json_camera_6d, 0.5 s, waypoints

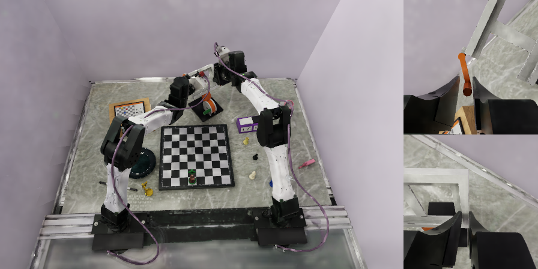R 68 -273 1103, -51 -35 78, 82 -46 34, 11. L -99 -233 1027, 9 -71 70, 62 59 52, 21. Camera 953, 2 -52 -86
{"right": {"position": [0.068, -0.273, 1.103], "rotation": [-0.241, -0.819, -0.521, 0.824, -0.457, 0.336], "gripper": 0.011}, "left": {"position": [-0.099, -0.233, 1.027], "rotation": [0.783, -0.387, -0.487, 0.616, 0.591, 0.521], "gripper": 0.021}}

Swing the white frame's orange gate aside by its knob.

{"right": {"position": [0.068, -0.273, 1.103], "rotation": [-0.242, -0.819, -0.521, 0.823, -0.457, 0.336], "gripper": 0.000}, "left": {"position": [-0.100, -0.255, 1.001], "rotation": [0.872, -0.247, -0.422, 0.451, 0.739, 0.500], "gripper": 0.020}}
